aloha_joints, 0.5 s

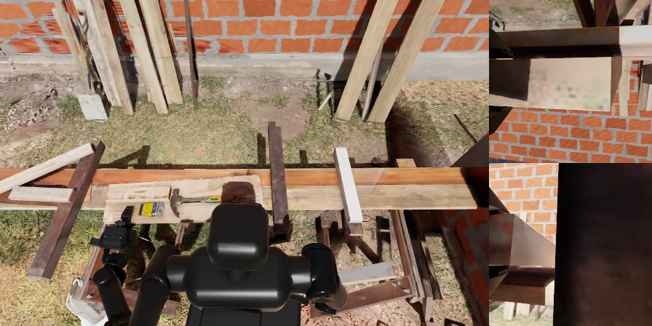R joints 6 -23 75 -112 -92 -69 4, 348 -37 44, 99 12 5, 6 -1 -100, 47. L joints 38 22 43 -94 119 42 -18, 334 511 40, 100 -7 5, -5 0 100, 48. Camera -179 -38 1210, 55 3 -83, 2 -100 -2
[0.665, 0.384, 0.755, -1.632, 2.081, 0.730, -0.316, 0.46, 0.103, -0.394, 1.301, -1.963, -1.610, -1.208, 0.075, 0.45]

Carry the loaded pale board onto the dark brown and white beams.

[0.685, 0.373, 0.817, -1.745, 2.174, 0.728, -0.256, 0.04, 0.100, -0.407, 1.286, -2.050, -1.428, -1.188, -0.062, 0.00]
